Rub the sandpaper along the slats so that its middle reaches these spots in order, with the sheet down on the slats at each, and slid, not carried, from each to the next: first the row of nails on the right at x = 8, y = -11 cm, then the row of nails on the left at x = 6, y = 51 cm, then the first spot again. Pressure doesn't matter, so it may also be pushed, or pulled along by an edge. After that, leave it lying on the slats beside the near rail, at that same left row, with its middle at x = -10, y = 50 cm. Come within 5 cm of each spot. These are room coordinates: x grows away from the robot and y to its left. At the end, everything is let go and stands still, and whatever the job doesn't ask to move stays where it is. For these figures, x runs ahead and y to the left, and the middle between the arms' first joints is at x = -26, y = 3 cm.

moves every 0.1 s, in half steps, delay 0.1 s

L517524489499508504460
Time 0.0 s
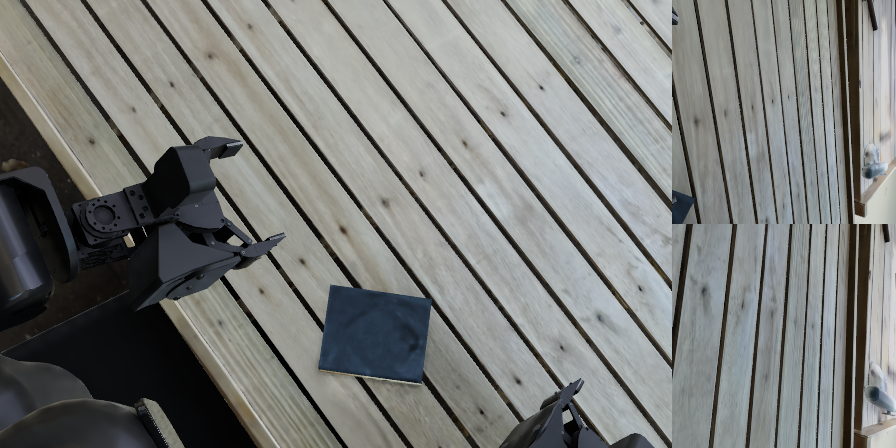C581 R585765237558558557569502428105e492704152 L484738297576556533542498409105e370680244

L531546478498514511460
L540556471498518513460e519540570
L543554471500518512462e523538575
L543558471500520512475
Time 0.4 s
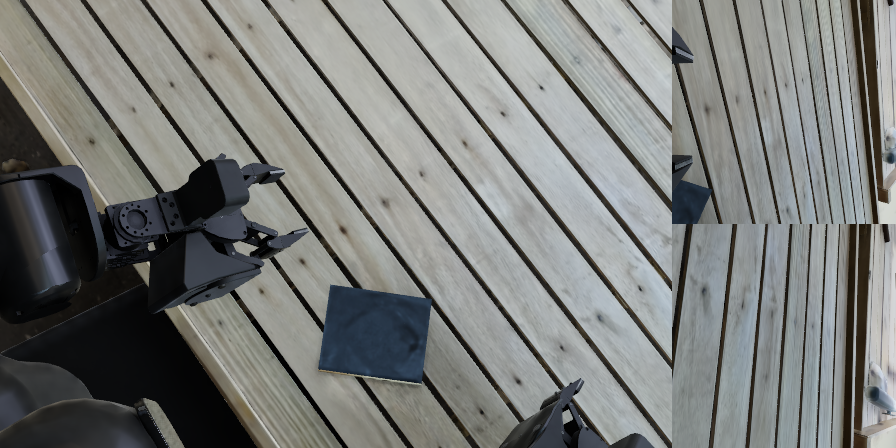C581 R585765237558558557569502428105e492704152 L489747294574562526533500406060e373685251

L543558468497518512486
L541556470498518513500
L541556470500520512500
L541556470500520512500
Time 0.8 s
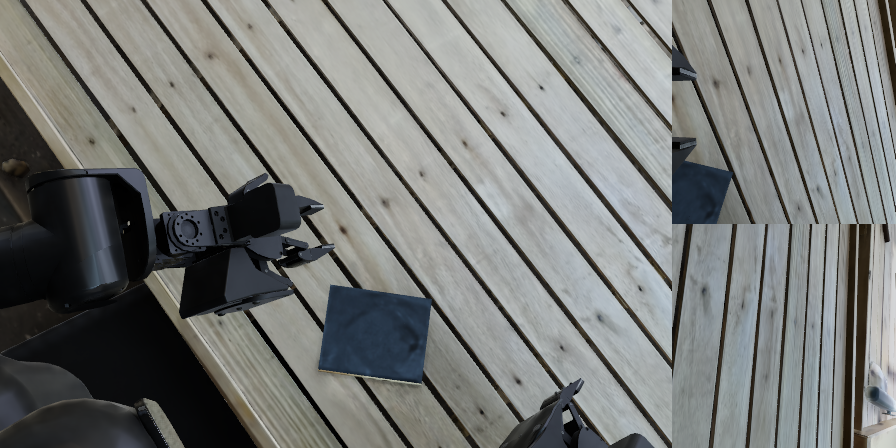C581 R585765237558558557569502428105e492704152 L497758288571568516521502402041e380692260

L540558471498518513500
L543556471498518513500
L542556473500518512500
L540556471500518512500
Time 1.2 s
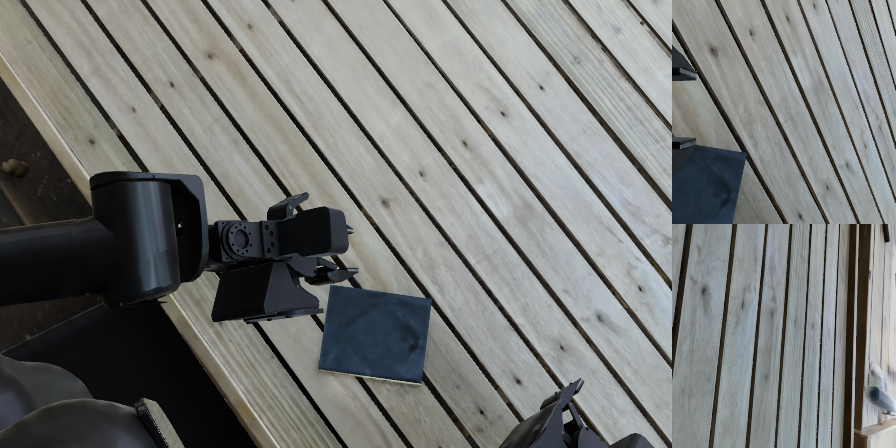C581 R585765237558558557569502428105e492704152 L506771282566575506507502400041e393699267

L539558470498518513500
L536552474500518512500
L525534483500512507500
L519530486498508506500
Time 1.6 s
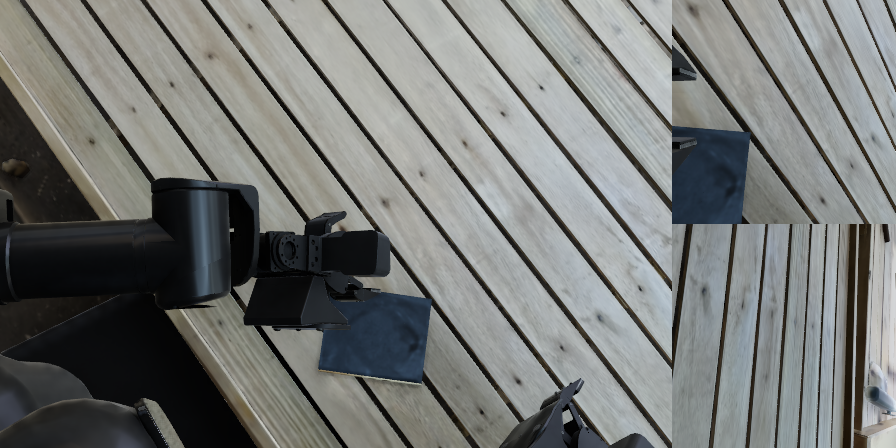C581 R585765237558558557569502428105e492704152 L513780277560580499496502400041e403703272

L517530485498508506500
L518526488500510507500e533504522
L515522488501508506500e529502521
L513518492501506503500
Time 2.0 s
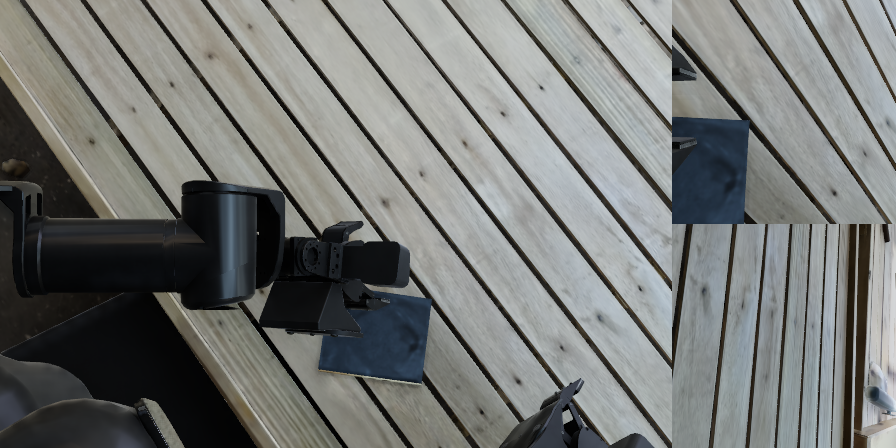C581 R585765237558558557569502428105e492704152 L517785275557582495490501400041e409704274

L508516491498504503500
L508512491498504503500
L510510492
L507512493501504503500
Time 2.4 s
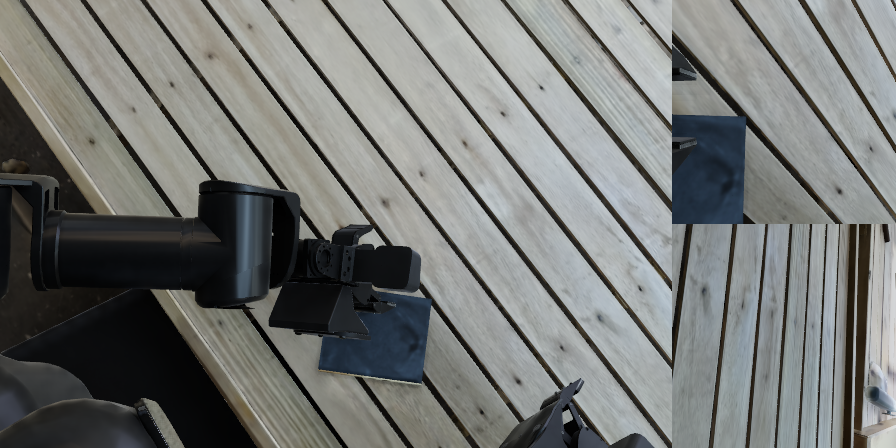C581 R585765237558558557569502428105e492704152 L518788274555583493488500401041e413705276

L507512493501506503500
L506506494
L502502497
hold
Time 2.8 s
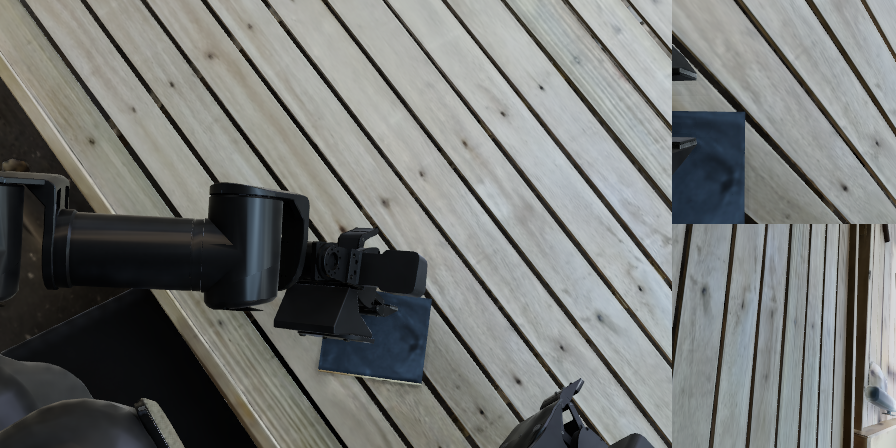C581 R585765237558558557569502428105e492704152 L519790273554584492486500401041e415705276

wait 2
L501506498
L498512499
L498510499
L497510498
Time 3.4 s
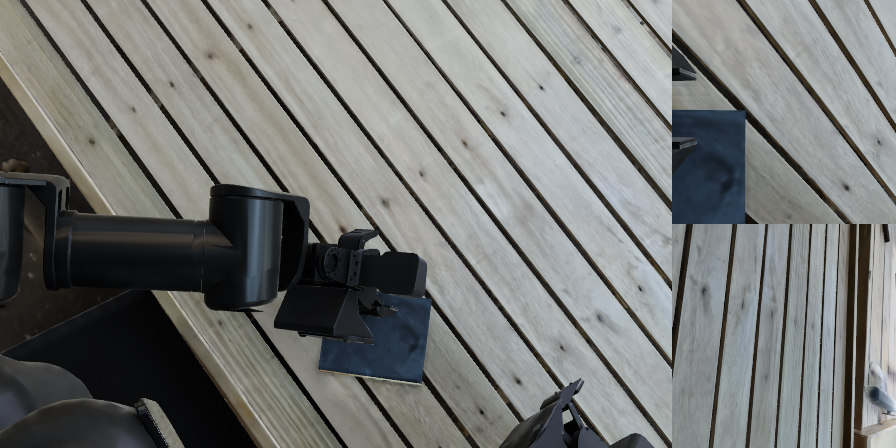C581 R585765237558558557569502428105e492704152 L519791273554584492486500401041e415705276

L498512496
L498510499
L498508499
L500508500
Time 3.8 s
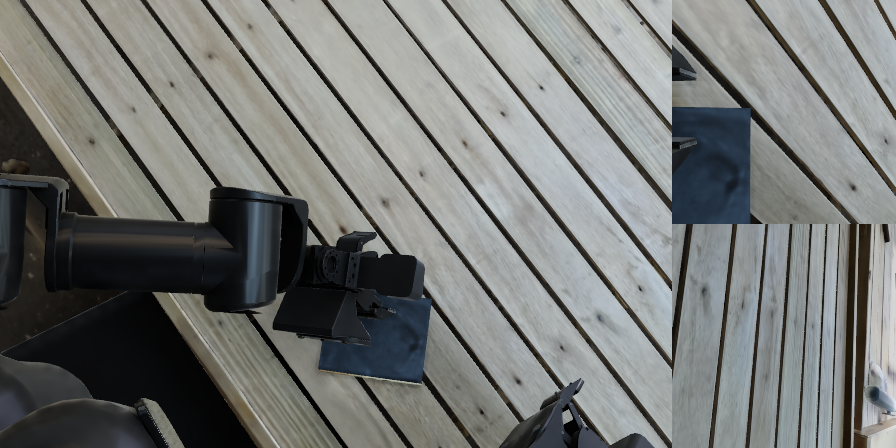C581 R585765237558558557569502428105e492704152 L518793272554584492485500401041e416705276

L500510500e506498513
L499508502e505498515
L499508504
L499508502
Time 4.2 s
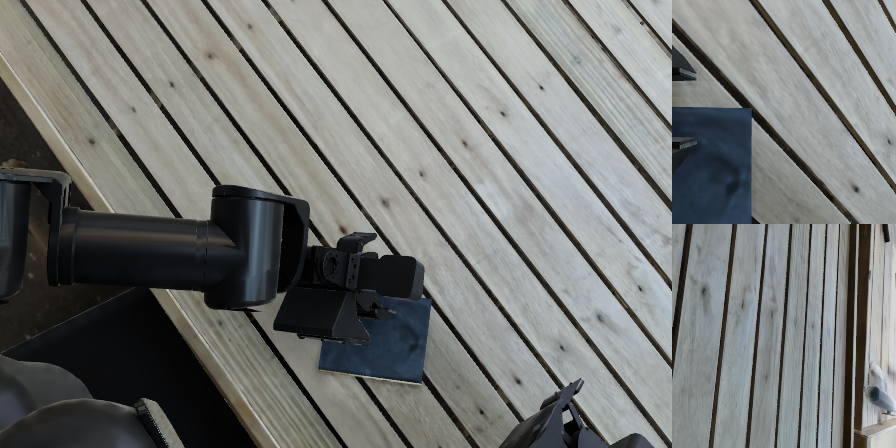C581 R585765237558558557569502428105e492704152 L519794272554584492485500401041e416705277

L500500500
L500500500
hold
hold
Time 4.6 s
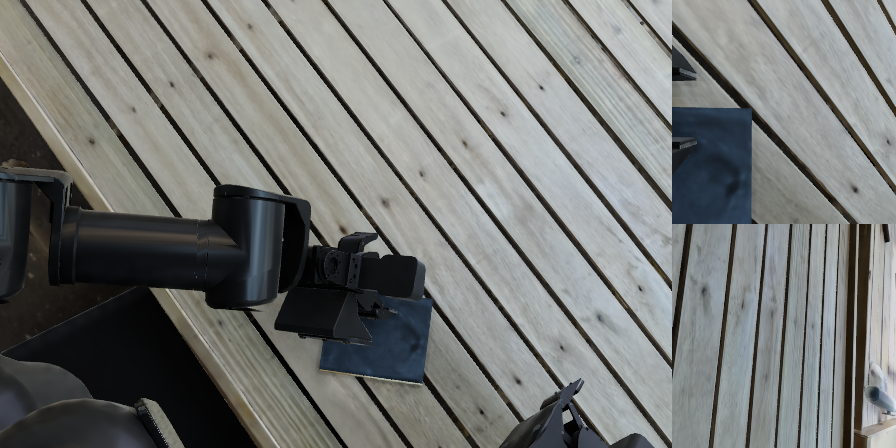C581 R585765237558558557569502428105e492704152 L519794272554584492485500401041e417705277

L497502501500500500460
L497502501500500500460
L497502505500500500471
L495504504502500501490
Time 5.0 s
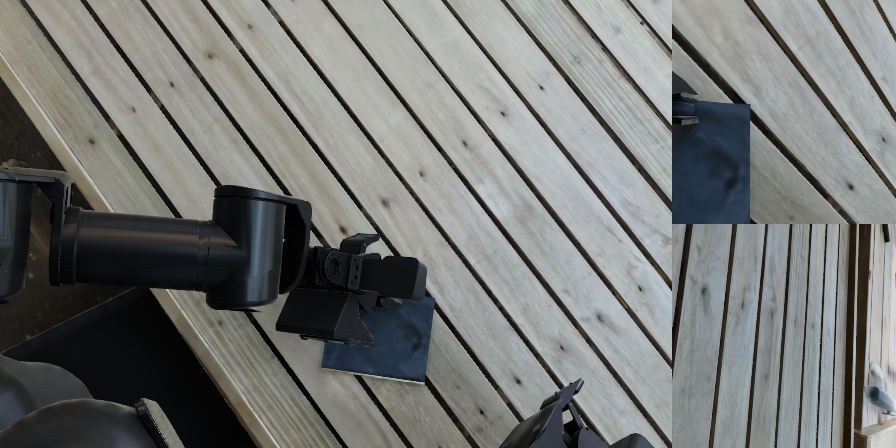C581 R585765237558558557569502428105e492704152 L520794272555583492485500401008e417705277

L495504504502500501492
L496504502500500500492
L496504502500500500492
L496498502
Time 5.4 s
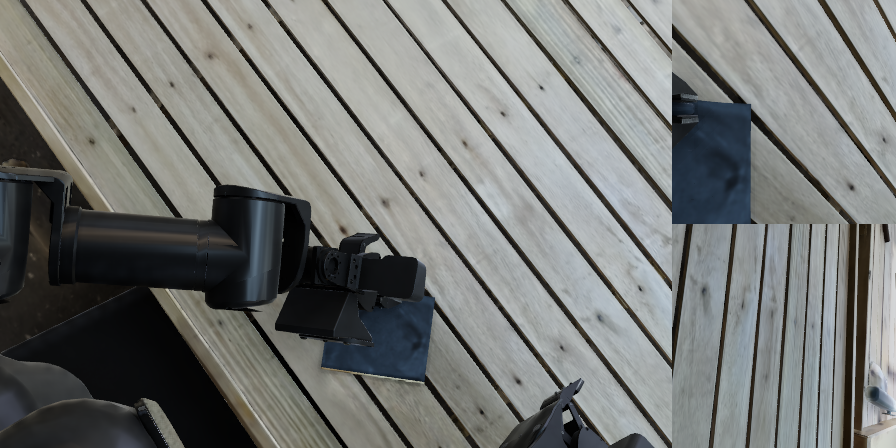C581 R585765237558558557569502428105e492704152 L520794272555583492485500401008e416705277

L496490502
L497492501
L503494499
L506494499
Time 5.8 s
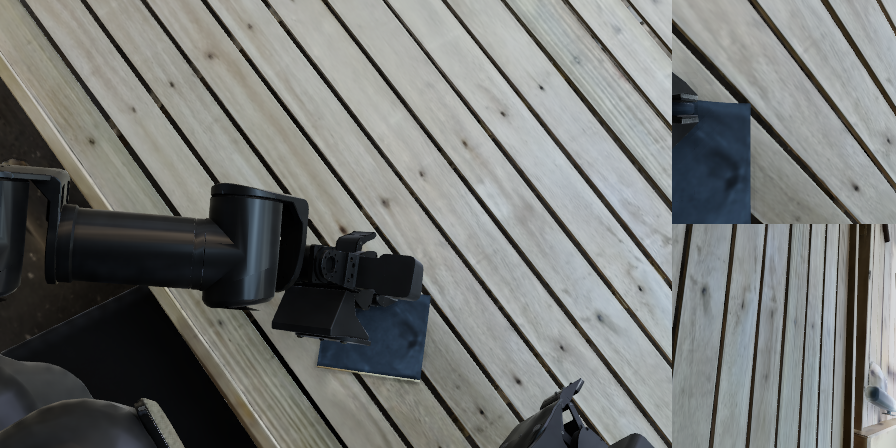C581 R585765237558558557569502428105e492704152 L518794273554584492485500401008e416705278

L506494499
L506494499
L504496498
L504498498
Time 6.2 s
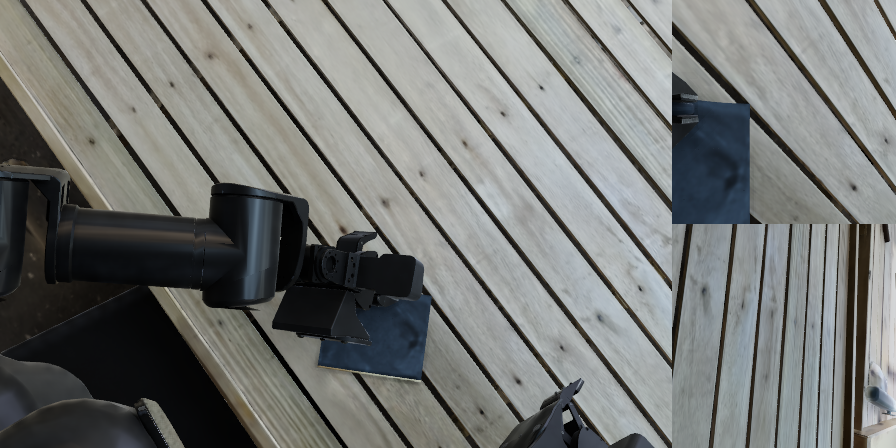C581 R585765237558558557569502428105e492704152 L519793272555583492485500401009e416705277

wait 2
L523498479500494500492
L545500460500488500492
L552498453500490500492
L547502457501490503492
L549502455501488503492
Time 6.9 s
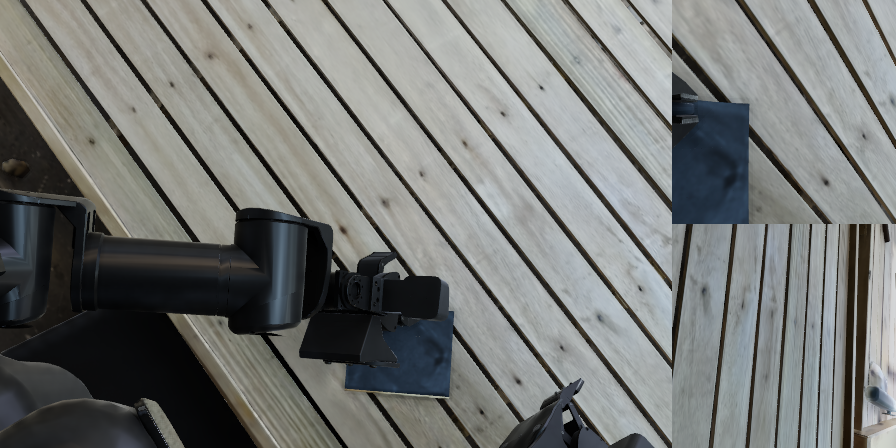C581 R585765237558558557569502428105e492704152 L527793265555583496492500400009e423706271

L549500455500490500492e550500482
L546504459500490500492e552498491
L550504456502490501492
L549500451499490502492
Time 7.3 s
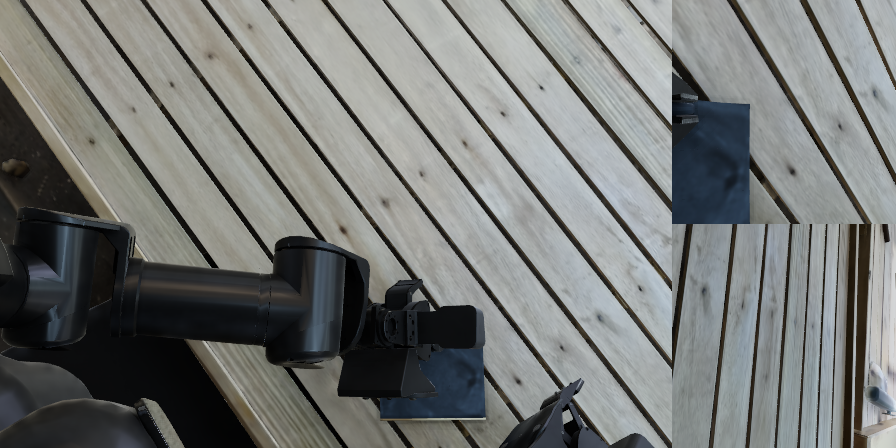C581 R585765237558558557569502428105e492704152 L538793256555584502502500400009e435706266

L547500454499490502492
L547502457500490500492
L543502464503494499492
L531504475504498501492e562478533
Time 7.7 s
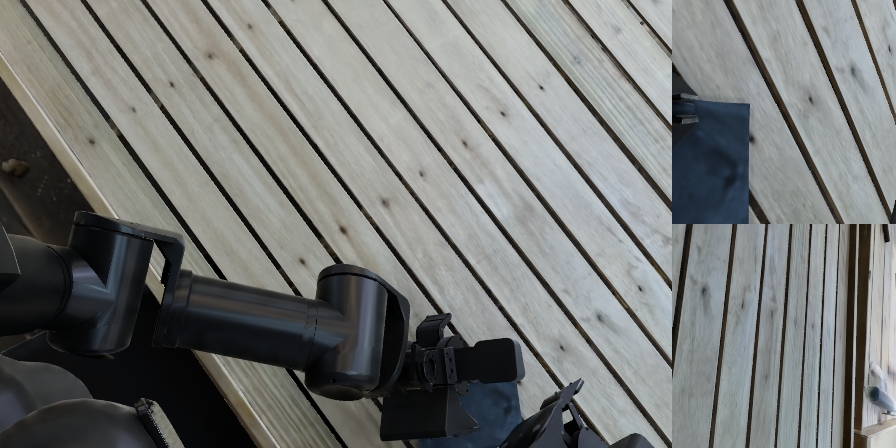C581 R585765237558558557569502428105e492704152 L548793246555584505511499401009e446704266

L506504499
L487502523504500501492
L466504545
L458500549499496502492
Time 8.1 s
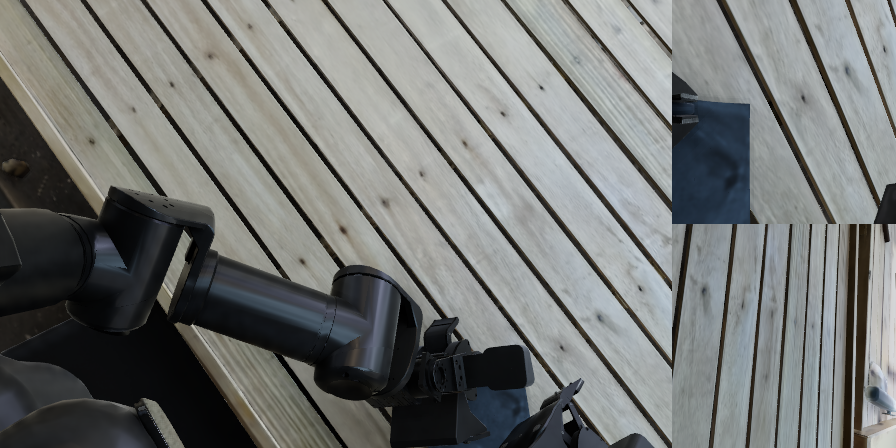C581 R585765237558558557569502428105e492704152 L547793248554584507512500401009e449702271

L454500559
L455498557500496500492e454498551
L455500554498496499492e454496551
L458500554501496498492
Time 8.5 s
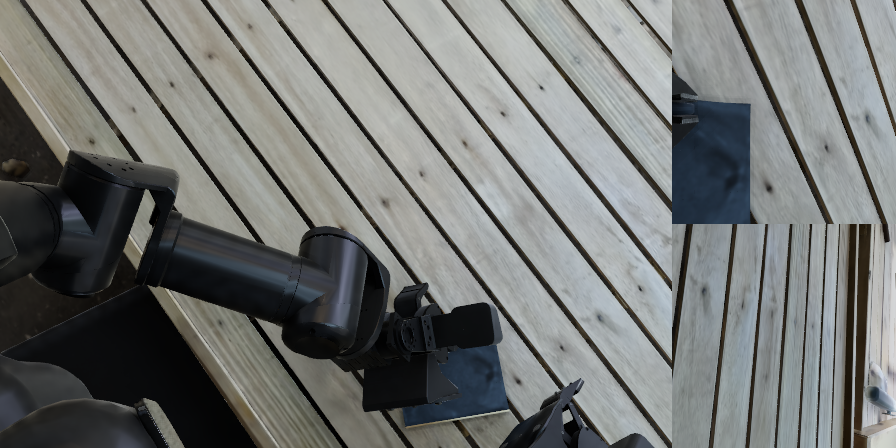C581 R585765237558558557569502428105e492704152 L538793260553584508515500401009e440703280

L457498551
L455498554500496500492
L457498558
L458498556498496499492
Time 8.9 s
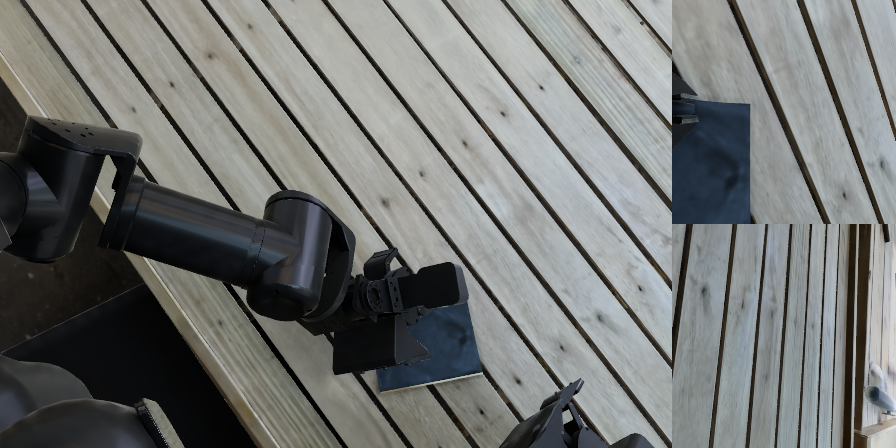C581 R585765237558558557569502428105e492704152 L528793273553584510518501402009e429702289

L457500555498494499492
L457500555
L457500555500496500492
L457498558
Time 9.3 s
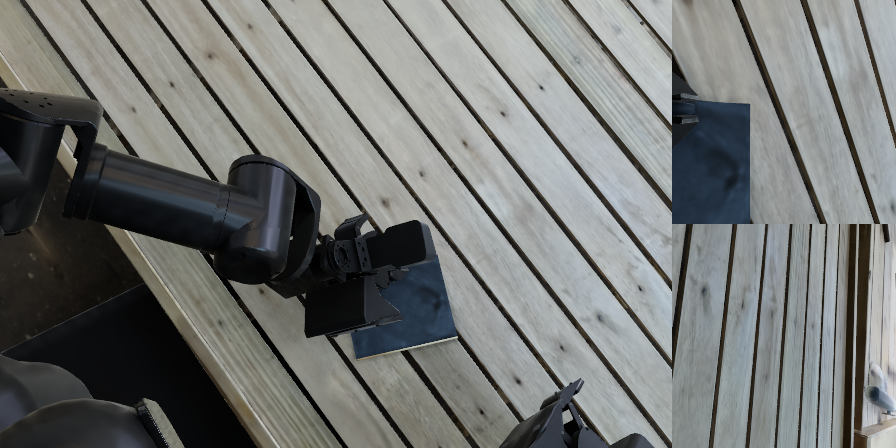C581 R585765237558558557569502428105e492704152 L519793285553584512522500402009e421699295

L455500557500496500492
L455500557500494500492e458486513
L455500557e459486511
L454500556500496500492
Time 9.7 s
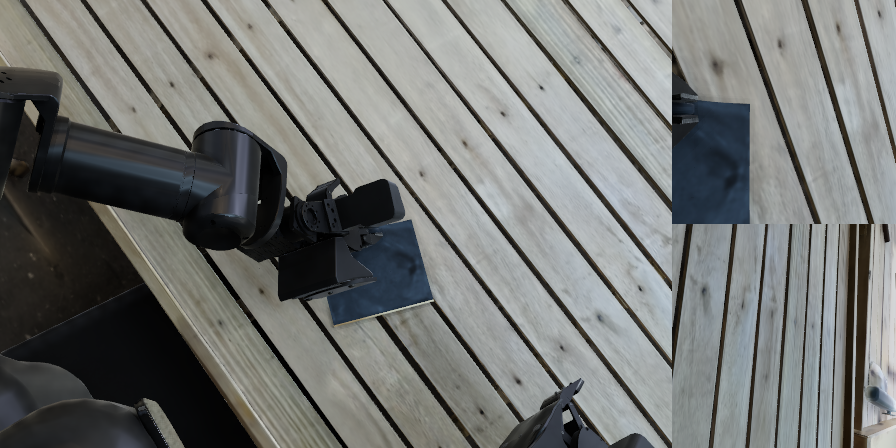C581 R585765237558558557569502428105e492704152 L510793296553584513524499403009e413695299

L454500559502494501492
L455500557
L457500558500496500492
L456500560500494500492
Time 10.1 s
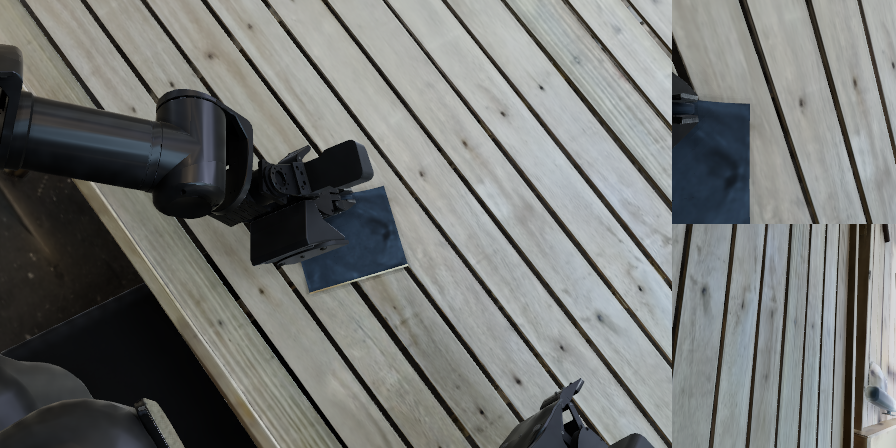C581 R585765237558558557569502428105e492704152 L502793308552584515528500404009e406691303

L453502557
L452502559500496500492
L453502560500494500492
L453502560
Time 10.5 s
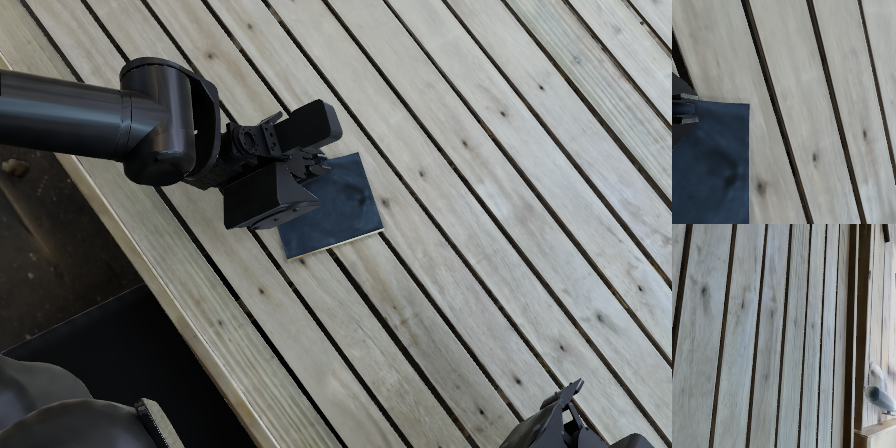C581 R585765237558558557569502428105e492704152 L493793319552584517531499405009e401687306

L452502559502496501492
L450502561502494501492e476486503
L452502559e478488500
L452500562502494501492
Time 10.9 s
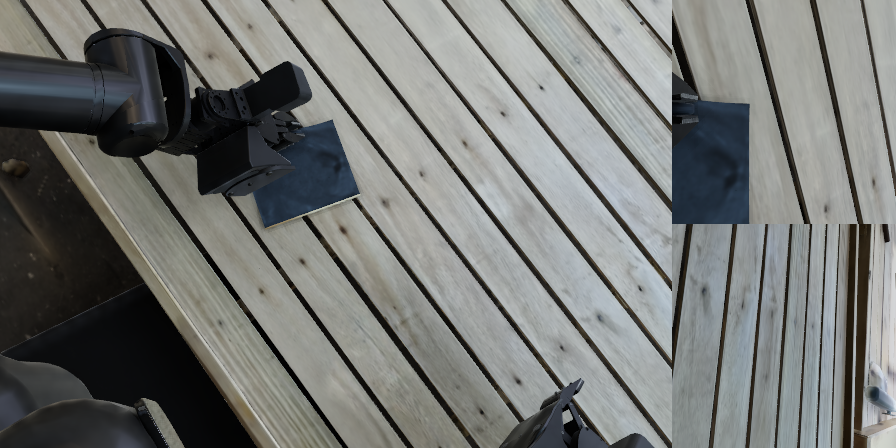C581 R585765237558558557569502428105e492704152 L484793331552584518534499406009e397683308

L453500565502494501492
L453502560
L450502561502496501492
L450502561501494503492
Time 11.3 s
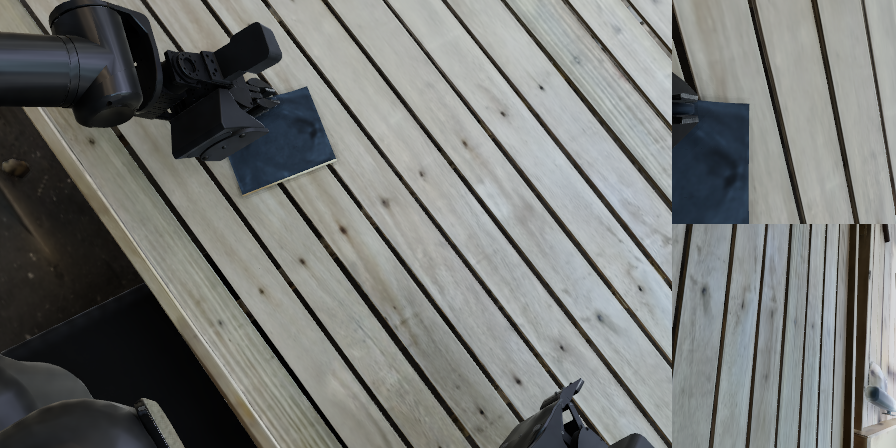C581 R585765237558558557569502428105e492704152 L475793343551583520537500407009e395681310

L452502559499494502492
L452500562
L451500564502494501492
L450502561502494501492
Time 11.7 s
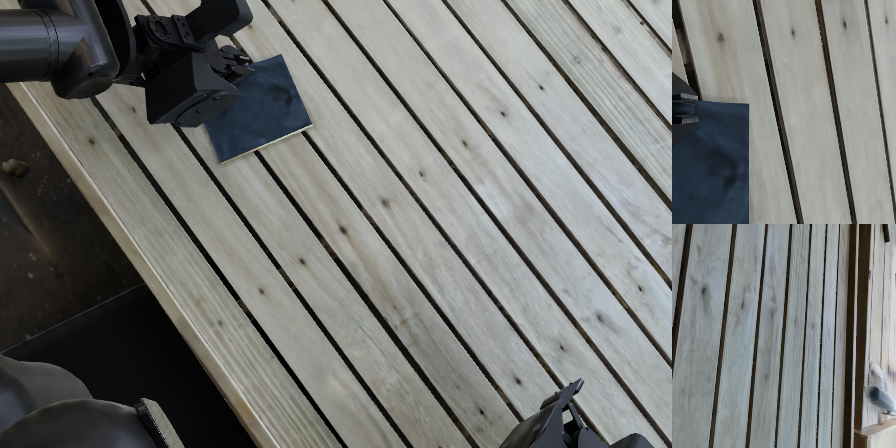C581 R585765237558558557569502428105e492704152 L466793355550584521540500408009e394679311

L455500557
L469500540502496501492
L477498535
L480500530
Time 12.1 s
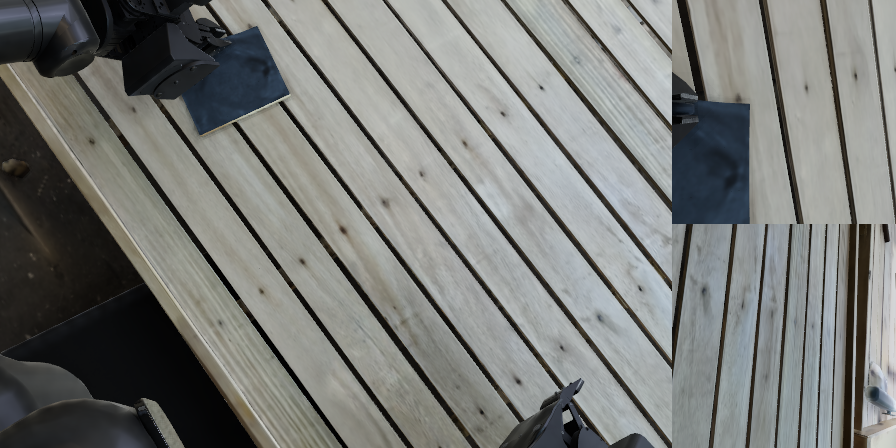C581 R585765237558558557569502428105e492704152 L459793362549584523542500409009e394678312

L477500531500498500492
L485500523
L488500518
L490500515
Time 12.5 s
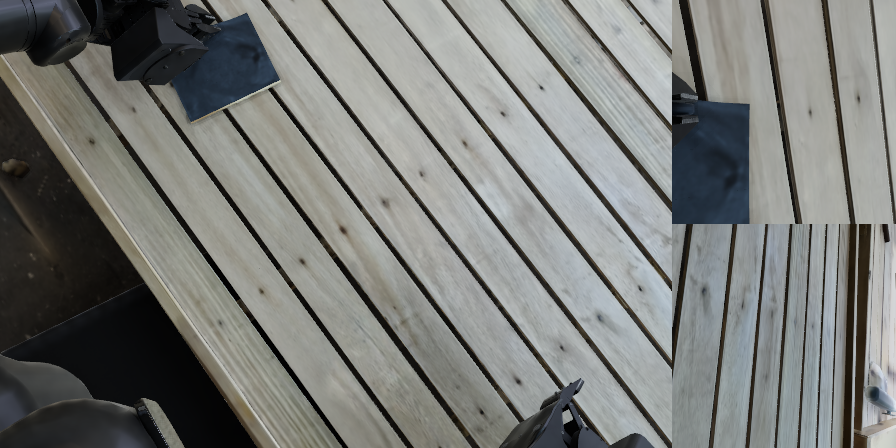C581 R585765237558558557569502428105e492704152 L456793367549584523543500410009e395678312

L490500515500498500492
L491500513
L491498513
L491498513
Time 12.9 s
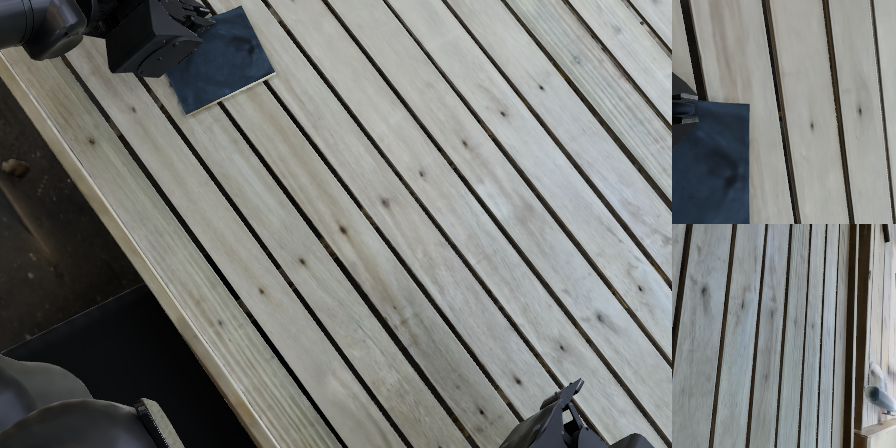C581 R585765237558558557569502428105e492704152 L453793370549584524544500410009e396679312

L495500508
hold
hold
hold
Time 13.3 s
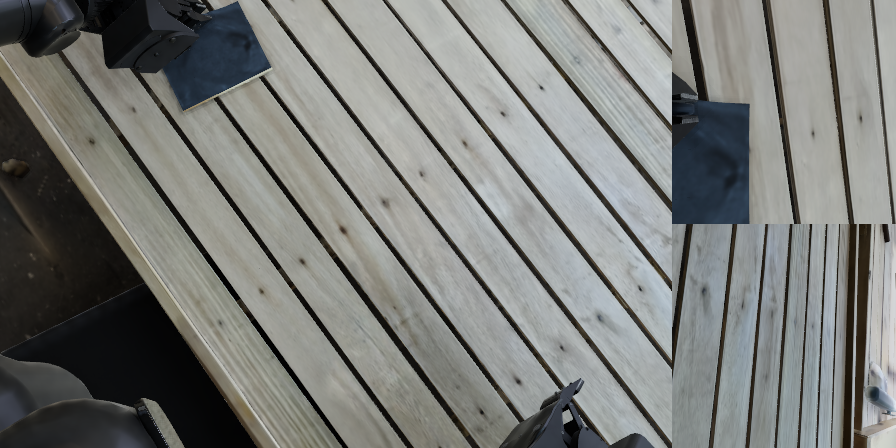C581 R585765237558558557569502428105e492704152 L453793371549584524544500410009e396679312

hold
L521500475
L538500453500504500492
L547500435498506499492
L543500438
L543502435499506502492
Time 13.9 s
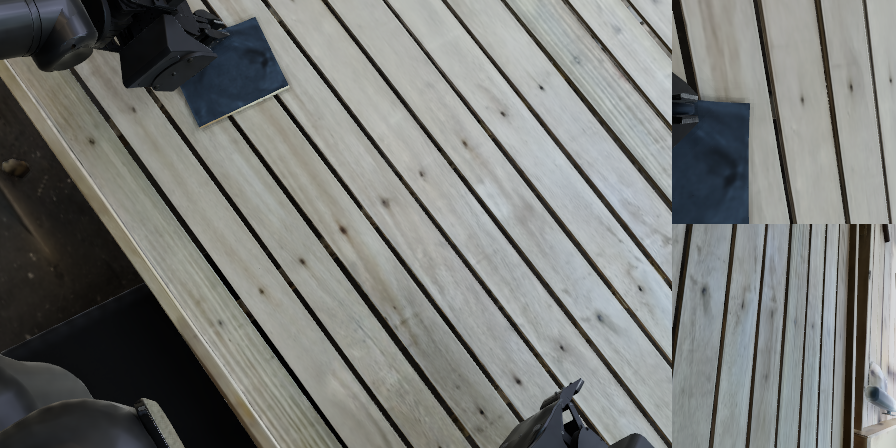C581 R585765237558558557569502428105e492704152 L461793362550583524542501409009e394678312

L543502435499506502492
L543502435499506502492
L544504433497506501492
L544504433498506499492
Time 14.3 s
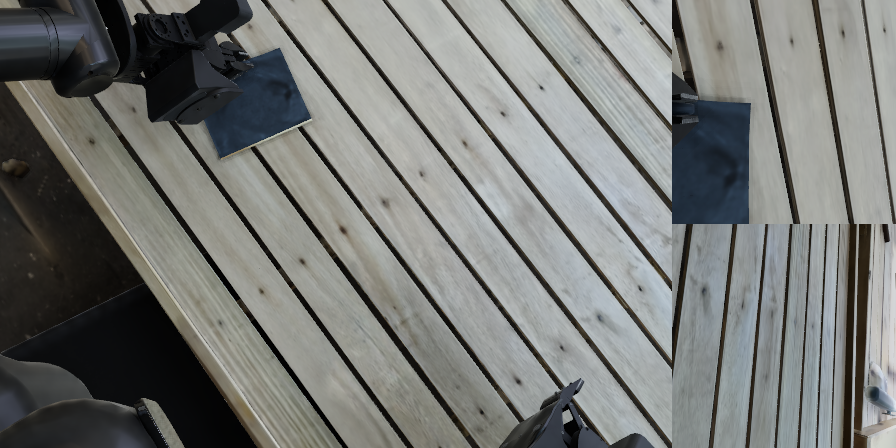C581 R585765237558558557569502428105e492704152 L470793350550584522539501408009e394679310

L545502436498506499492
L545502436500506500492
L545500439500506500492e506522480
L546500437497506501492e507524478
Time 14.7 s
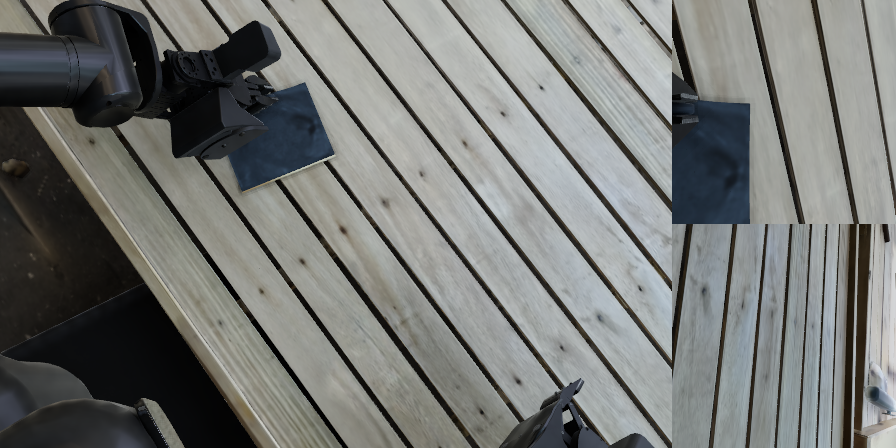C581 R585765237558558557569502428105e492704152 L479793337551584520535501406009e395682308

L546498441
L546498441500504500492
L547498440500506500492
L545502436500506500492
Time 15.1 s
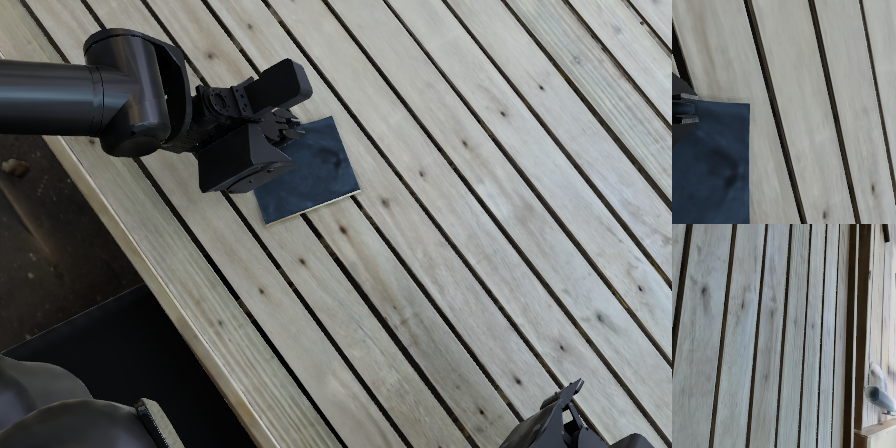C581 R585765237558558557569502428105e492704152 L488793326551584518533500406009e398687304

L545500439500506500492
L543500438500506500492
L545500439500506500492
L543500438
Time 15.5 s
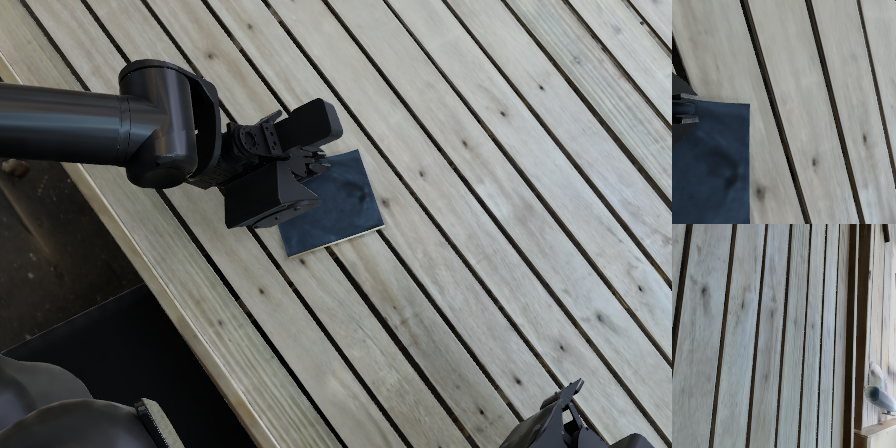C581 R585765237558558557569502428105e492704152 L497793314552584517530501405009e403691301

L545500439500506500492
L545500439500506500492
L545500439500506500492
L542500439500506500492
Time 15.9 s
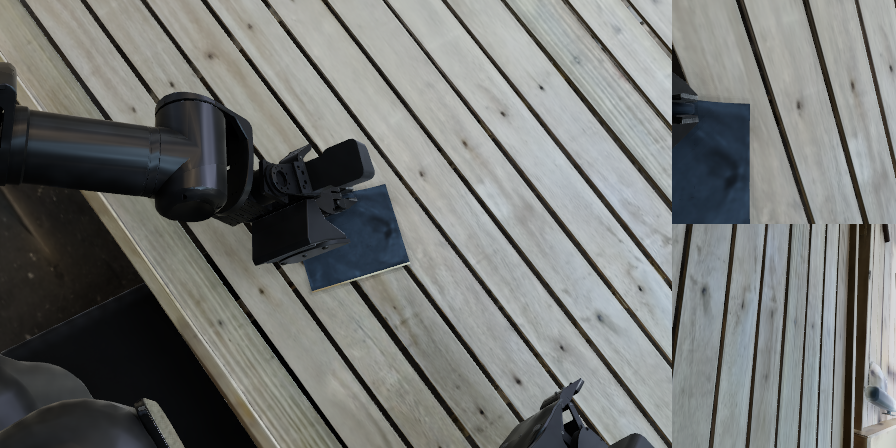C581 R585765237558558557569502428105e492704152 L506793302553584515527500404009e408696297

L542500439499506502492e530524465
L542502439e531524463
L545500443498504499492
L542502446
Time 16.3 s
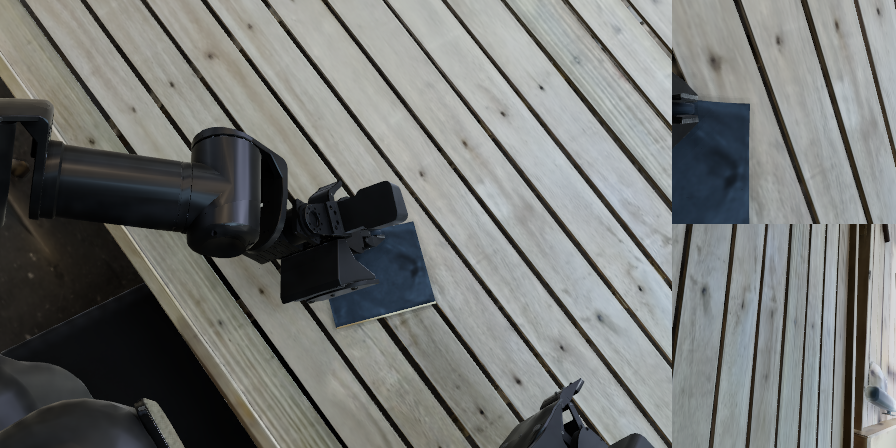C581 R585765237558558557569502428105e492704152 L515793292553584513524500403009e414700291

L540504443502506501492
L541502438501506503492
L541502441499506502492
L543502442
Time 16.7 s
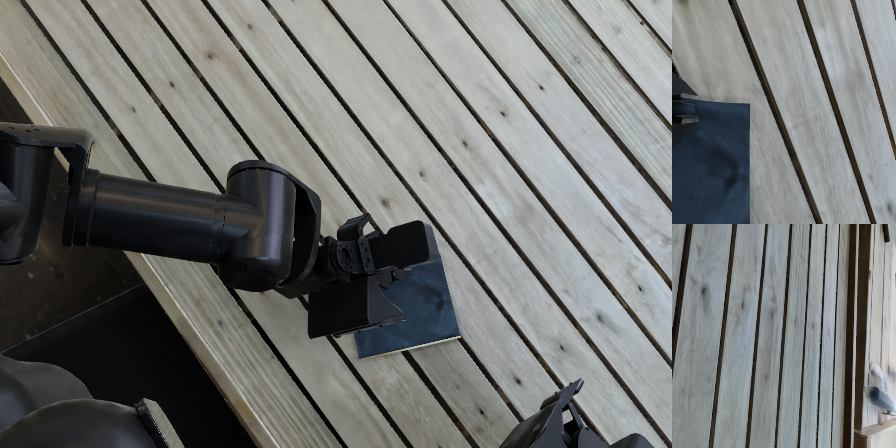C581 R585765237558558557569502428105e492704152 L525793278554584511520499402009e423703285

L539504444502506501492
L540502440502506501492
L541502441
L541502441499506502492
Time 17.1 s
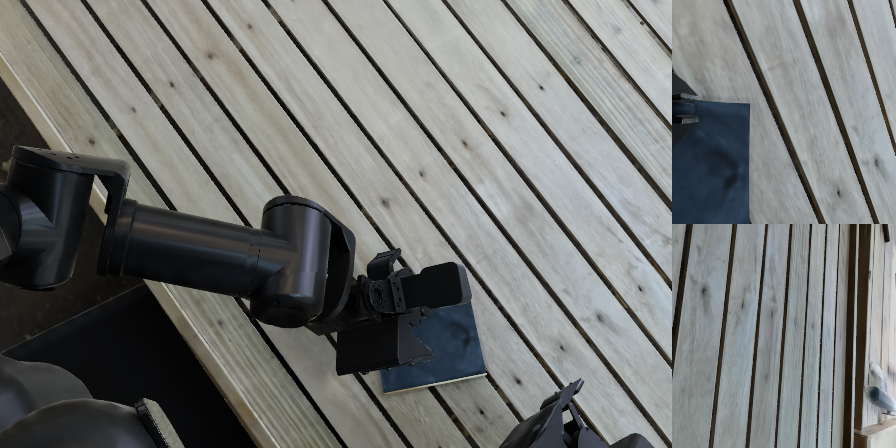C581 R585765237558558557569502428105e492704152 L533793268554584510518500402009e431704280

L540504443501506503492
L541504445502506501492
L541504441
L540502443500506500492
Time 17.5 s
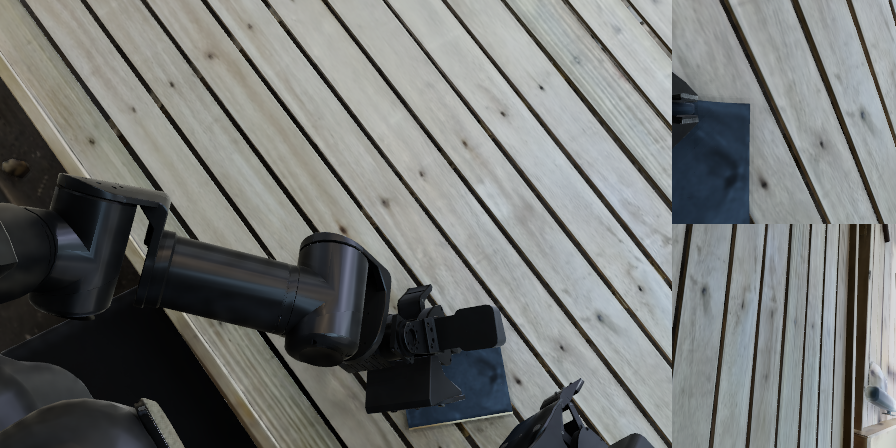C581 R585765237558558557569502428105e492704152 L543793255554584508514500401009e442704273

L542502444e556486480
L532502459502504501492e548486489
L523502469
L485504505
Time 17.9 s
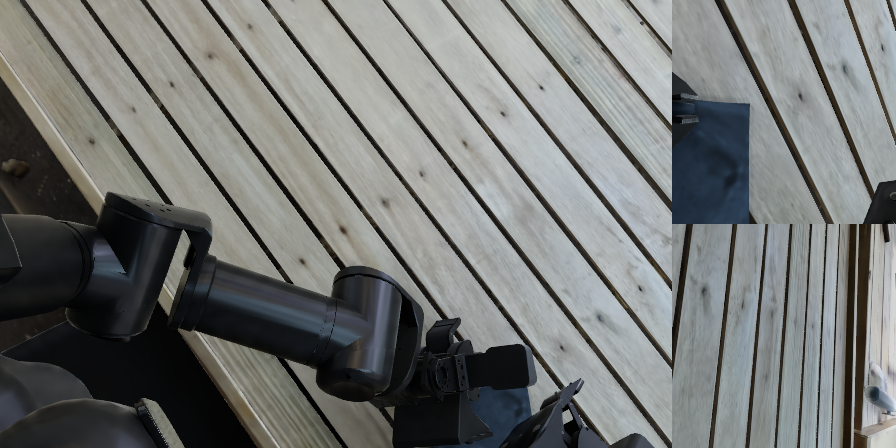C581 R585765237558558557569502428105e492704152 L550793246554584506512500401009e449703270

L455504532502496501492
L435506551502494501492
L439500539497494501492
L442498541498494499492
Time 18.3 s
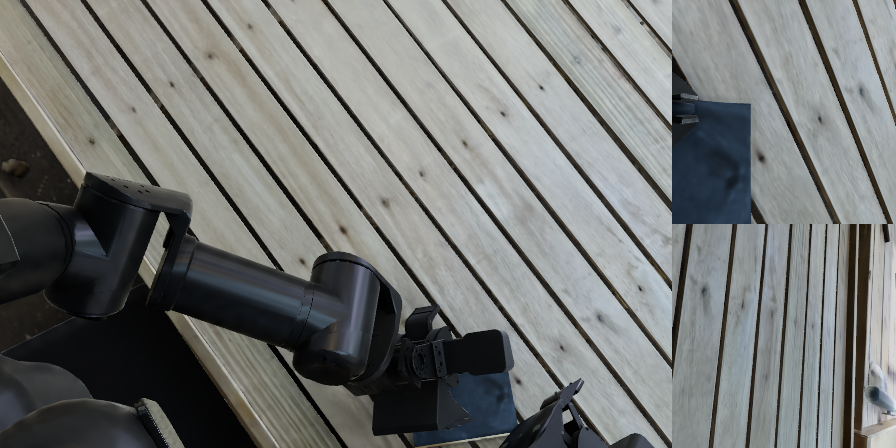C581 R585765237558558557569502428105e492704152 L541793253554584508514500401009e443704275

L442500541500494500492e444500542
L439500541499492502492e446496541
L442498541500494500492
L441500538500494500492
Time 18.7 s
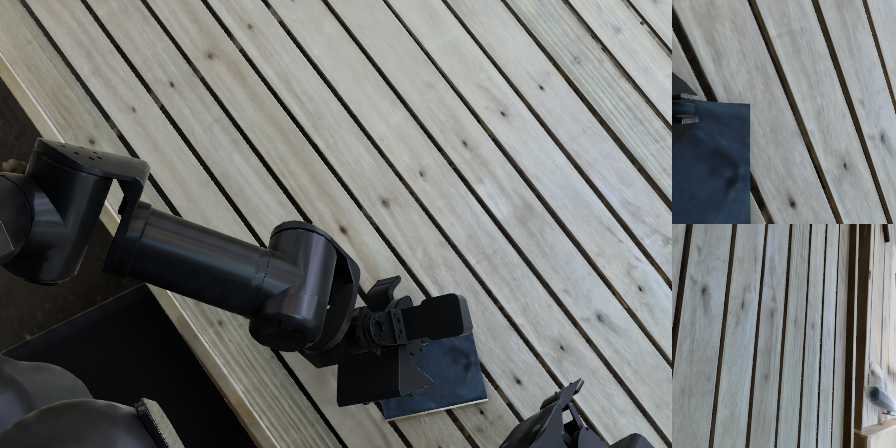C581 R585765237558558557569502428105e492704152 L530793262554584511519500402009e431704283

L441500543500494500492
L441500543500494500492
L441500543499492502492
L439500541497492501492
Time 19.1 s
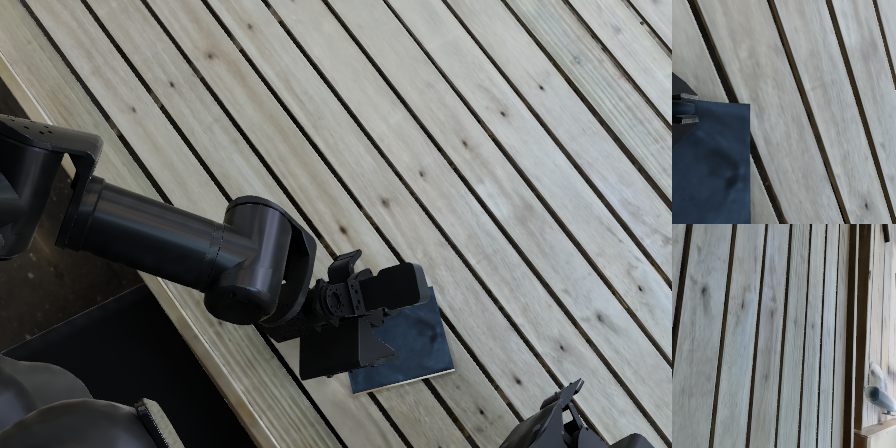C581 R585765237558558557569502428105e492704152 L518793271553584513523501403009e420702289

L441498545498492499492
L440500544500494500492
L442500541500494500492e446482510
L439500541499494502492e447482508
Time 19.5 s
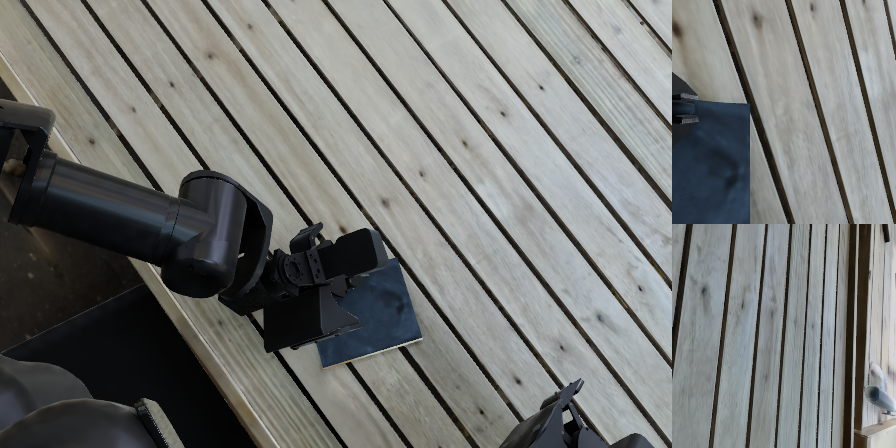C581 R585765237558558557569502428105e492704152 L505793282553584516529500404009e408697293

L438500543499492502492
L441500545500492500492
L441500543500494500492
L438502543500494500492
